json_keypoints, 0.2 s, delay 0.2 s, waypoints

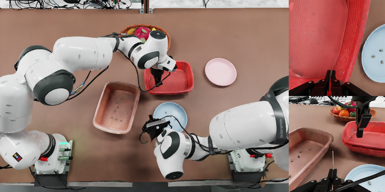R 136 -11 115, 79 21 -57, 26 -96 1, 4. L 341 -54 88, -23 -6 -97, -95 -23 23, 6. Camera -89 23 1049, 35 0 -94, -1 -100 0
{"right": {"points": [41.1, -36.0, 183.6, 132.8, 1.1, 114.7, 139.2, -22.4, 114.8]}, "left": {"points": [367.7, -47.6, 204.7, 328.5, -57.2, 90.9, 352.9, -51.3, 85.0]}}

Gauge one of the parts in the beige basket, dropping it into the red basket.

{"right": {"points": [40.4, -36.0, 183.1, 132.7, -0.3, 114.6, 138.1, -19.6, 114.7]}, "left": {"points": [381.9, -61.5, 188.9, 355.2, -68.8, 71.6, 376.4, -63.0, 68.5]}}
